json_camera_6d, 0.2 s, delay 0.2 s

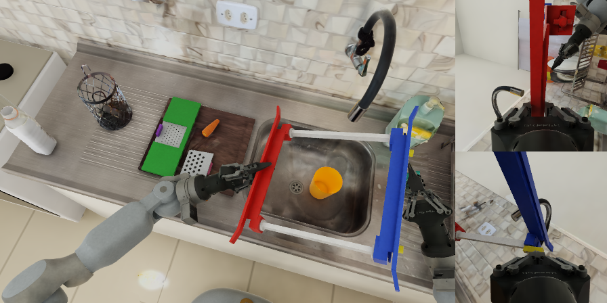R 395 34 650, -34 -94 2, 75 -28 -60, 0. L 100 39 726, 90 -30 -33, 44 53 72, 22. Camera 1025, 0 -41 -91
{"right": {"position": [0.395, 0.034, 0.650], "rotation": [-0.570, 0.194, -0.799, 0.748, -0.281, -0.601], "gripper": 0.000}, "left": {"position": [0.100, 0.039, 0.726], "rotation": [0.040, 0.791, -0.610, 0.443, 0.533, 0.721], "gripper": 0.022}}

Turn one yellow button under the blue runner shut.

{"right": {"position": [0.393, 0.020, 0.652], "rotation": [-0.560, 0.198, -0.804, 0.753, -0.282, -0.594], "gripper": 0.000}, "left": {"position": [0.099, 0.039, 0.726], "rotation": [0.041, 0.791, -0.610, 0.442, 0.533, 0.721], "gripper": 0.000}}
